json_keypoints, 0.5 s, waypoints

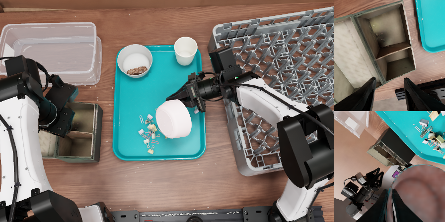R 333 49 152, -16 94 -29, -73 -31 -60, 8. L 257 341 189, 0 0 -100, -33 -95 0, 41. Camera 61 61 906, 30 0 -95, -3 -100 -1
{"right": {"points": [352.3, -64.4, 186.6, 343.6, 53.2, 160.1, 322.7, 44.4, 143.0]}, "left": {"points": [258.0, 341.3, 308.8, 247.5, 312.4, 188.9, 267.4, 369.9, 188.8]}}

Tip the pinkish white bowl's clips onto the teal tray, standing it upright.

{"right": {"points": [328.1, -30.6, 225.3, 326.5, 73.5, 164.8, 314.3, 64.0, 152.1]}, "left": {"points": [257.9, 341.3, 308.8, 247.6, 312.9, 188.9, 267.2, 369.4, 188.7]}}
